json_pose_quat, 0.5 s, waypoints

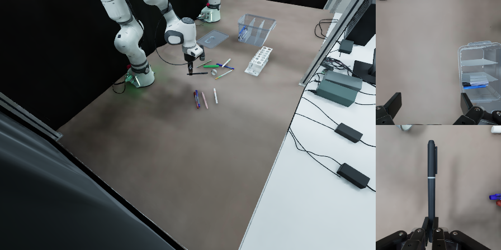R 297 -350 69, 0 0 -100, 58 -82 0, 9. L 550 524 478, -1 7 -100, -7 -99 -7, 88. Camera 854 -1146 862, -34 44 -83, 83 55 -6
{"right": {"position": [0.297, -0.350, 0.069], "rotation": [0.001, -0.953, -0.302, 0.002], "gripper": 0.009}, "left": {"position": [0.550, 0.524, 0.478], "rotation": [0.035, -0.999, 0.037, 0.007], "gripper": 0.088}}

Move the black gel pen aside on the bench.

{"right": {"position": [0.301, -0.349, 0.020], "rotation": [0.000, -0.952, -0.307, 0.001], "gripper": 0.000}}
